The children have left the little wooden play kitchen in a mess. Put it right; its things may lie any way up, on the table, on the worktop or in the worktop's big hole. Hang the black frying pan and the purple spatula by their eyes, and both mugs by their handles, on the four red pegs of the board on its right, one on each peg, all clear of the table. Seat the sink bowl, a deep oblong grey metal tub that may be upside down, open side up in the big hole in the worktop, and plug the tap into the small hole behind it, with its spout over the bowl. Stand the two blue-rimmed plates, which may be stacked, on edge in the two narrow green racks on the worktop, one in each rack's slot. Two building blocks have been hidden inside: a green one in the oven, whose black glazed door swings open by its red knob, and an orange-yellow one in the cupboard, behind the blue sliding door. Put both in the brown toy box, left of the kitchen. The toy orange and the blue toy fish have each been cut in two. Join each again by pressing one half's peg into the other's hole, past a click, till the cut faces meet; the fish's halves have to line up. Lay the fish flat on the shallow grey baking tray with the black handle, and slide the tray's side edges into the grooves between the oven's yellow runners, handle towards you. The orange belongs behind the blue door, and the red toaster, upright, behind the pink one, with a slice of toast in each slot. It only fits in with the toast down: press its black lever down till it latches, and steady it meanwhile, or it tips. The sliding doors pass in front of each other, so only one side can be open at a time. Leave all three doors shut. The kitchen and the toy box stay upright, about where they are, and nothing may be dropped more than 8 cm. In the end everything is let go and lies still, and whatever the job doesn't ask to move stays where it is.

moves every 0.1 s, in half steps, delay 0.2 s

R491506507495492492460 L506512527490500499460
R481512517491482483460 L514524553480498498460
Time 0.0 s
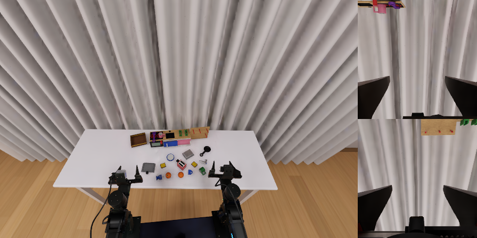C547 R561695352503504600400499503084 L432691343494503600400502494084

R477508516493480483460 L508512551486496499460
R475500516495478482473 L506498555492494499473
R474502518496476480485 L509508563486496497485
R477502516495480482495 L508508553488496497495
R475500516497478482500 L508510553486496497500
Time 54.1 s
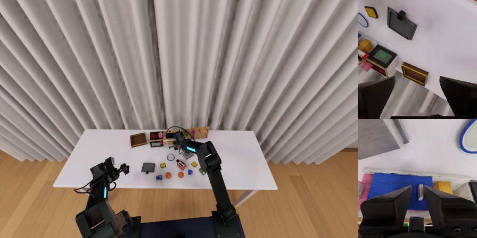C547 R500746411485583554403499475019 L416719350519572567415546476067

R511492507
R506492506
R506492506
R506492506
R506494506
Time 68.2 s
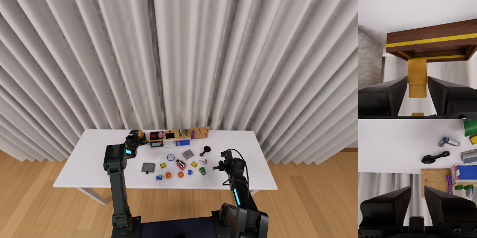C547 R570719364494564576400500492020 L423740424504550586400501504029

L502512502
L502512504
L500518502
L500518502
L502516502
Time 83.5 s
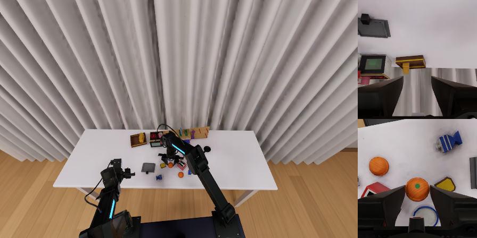C547 R485744367496596473402501518039 L416719351493564577400500492041

R512500495511492509490 L528510502500512498513
R523496490521486518490 L558522503502524498513
R512494503521488516490 L548518504502522498508
R509494511525486518490 L548514506504522498500
R520498500526482520490 L558518507506528500500
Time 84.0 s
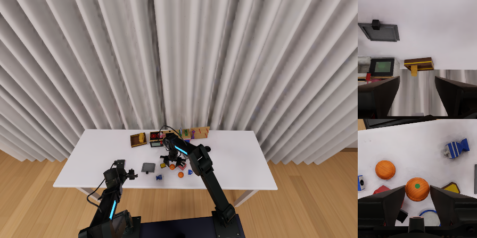C547 R489743364492597478401495514039 L421722351501564577400501500053

R516496501521488516490 L548514504504522498500
R511494509525486518490 L548514506506522498500
R518496499526482520490 L560518507506528498500
R514494503521486516490 L548514504504522500500
R509490507523486518490 L548512506506522500500
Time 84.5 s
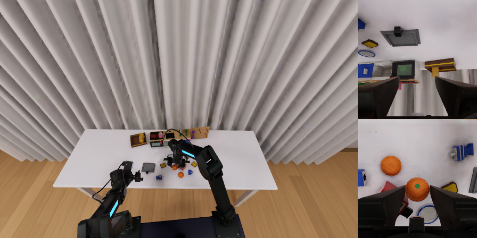C547 R493743362483598491401483504039 L431725351513562577401502515053

R514492499526482520490 L560520507506528498500
R510492499521486516490 L546516504504522498500
R508490505522486520490 L548510506508522499500
R514490499526482522490 L562516505508528499500
R510490501521486518490 L548514504506522498500
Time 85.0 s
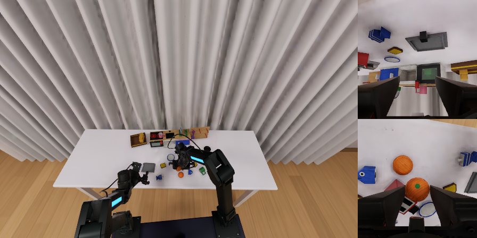C547 R499742359472596505404473489039 L445731351531560573407503536053

R508486505525484518490 L550512506506522498500
R512486499528480522490 L562518505506528498500
R508488501523484518490 L548512504506522498500
R506486504524484520490 L548510506508522499500
R512484499528480524490 L562516505508528499500
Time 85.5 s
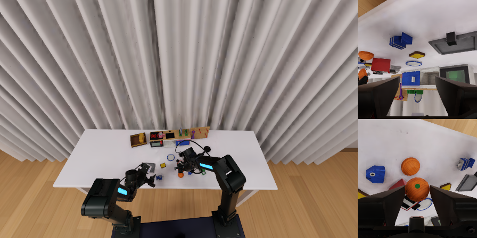C547 R505741357461591514410465475039 L457736351545559567415504553053

R508486501523484518490 L548514502506522498500
R508482503525484518490 L550510504506524496500
R512480497528480522490 L562518505506528498500
R508484499523484518490 L550514500504522498500
R508482501526482520490 L548516498504522498500
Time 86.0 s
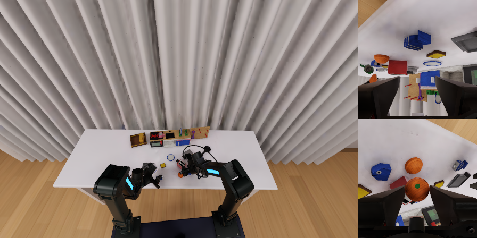C547 R508740355449583523417460461039 L468739352557556561425503567053

R514480497530480522490 L560522501506528498500
R510482499525484518490 L548516498504524498500
R506480500525482518490 L544512498504522498500
R508480497525482518490 L544516498504522498500
R510482495525482518490 L548520496502522498500
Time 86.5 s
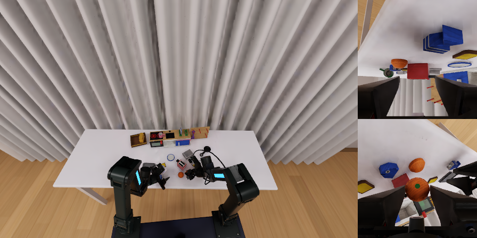C547 R514739353436571529428457445039 L482744353569553549442501581053

R500482500519486514490 L529512494502514498500
R500484500517488511490 L524508496502512498500
R502486498517490511490 L524510496500512500500
R504488498515490511490 L524512496500512500500
R500486500515490509490 L519512491500512500500
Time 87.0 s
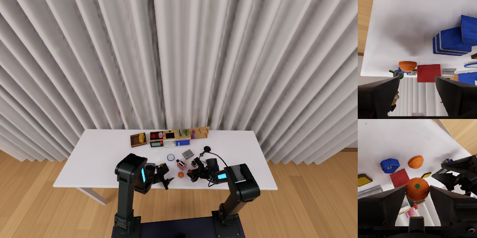C547 R517738352428562531436458436039 L489747353575551542451501587053

R500486500513490509490 L517512491498510500500
R500486498513492509490 L517510493498508500500
R500486498511492509490 L517510491498508500500
R500486498511492509490 L515512493500508500500
R498488500509492507490 L511510493500508500500
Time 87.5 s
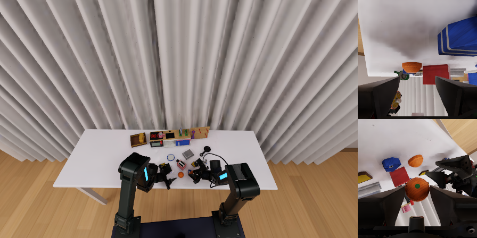C547 R519737351424557532440459431039 L494748353578550536458500591053

R496488500510494505490 L505506492
R494490502508494505490 L502504494
R494490502506496504490 L500504494
R496490502506496504490 L500504494
R496488502506496504490 L501506492
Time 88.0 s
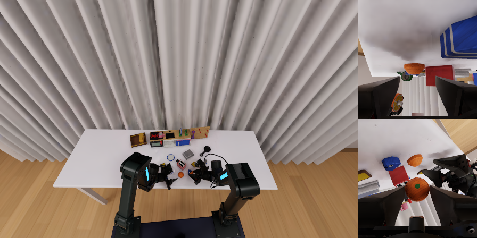C547 R519737350423555532442460429039 L496749353580550534461499592053

R496492502504498504490 L500504494
R498496500 L500502496
hold
hold
hold
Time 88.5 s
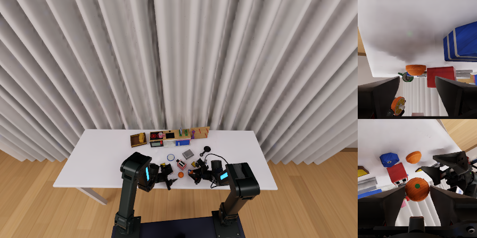C547 R519736351421553532444461427039 L496750352580550533462500592053

hold
L516510505
L531518513
L539522517500496500500
L536522521500494500500
L525516516498494500500
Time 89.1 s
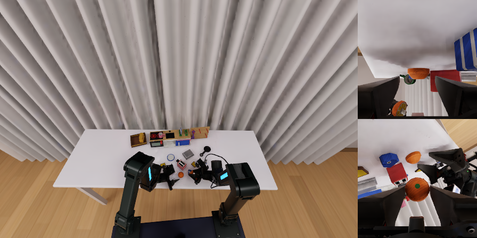C547 R519736350421552532444460427039 L500752353580550532463500593053

L513510513
L503504508500496500492
L499502508500496500492
L498502506500496502475
L498502504500496502479
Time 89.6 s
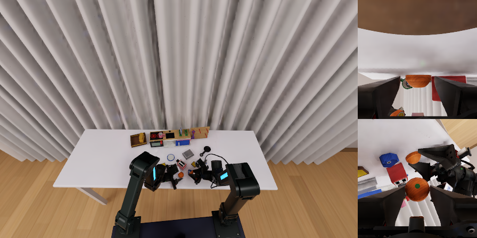C547 R519736350421552532444460427039 L504755355580550533462500593049

L498504502500496502488
L498502504500496500488
L498484504500498500488
L496468502
L500454502
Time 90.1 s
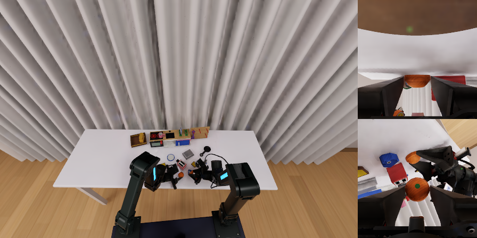C547 R519736350421552532444460427039 L504754355580550534461500592039

L500456498
L500474498
L498492498
hold
hold
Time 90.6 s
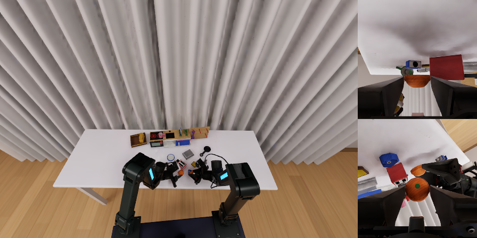C547 R519736350421552532444460427039 L504746355580550534461500592039

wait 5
L498490504488490495490
L495480510477482490490
R491496511498496500490 L491476515469474487490
R482494521498494500490 L486478519467472487490
R478494522496492500490 L486480521467472487490
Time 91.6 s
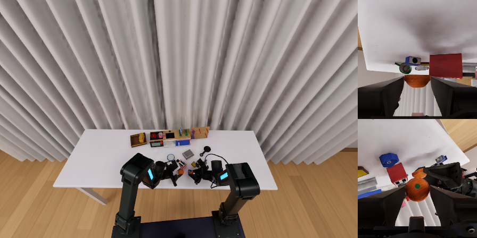C547 R519736351421552532444460427039 L504744356579550535456509589039

R478496520494492500490 L486480523467472487490
R478496520494490500490 L484482525465472487490
R476496520494490500490 L482484529467472487490
R476500518494492500490 L480486530467474487490
R476502520496492500490 L480486530467474487490
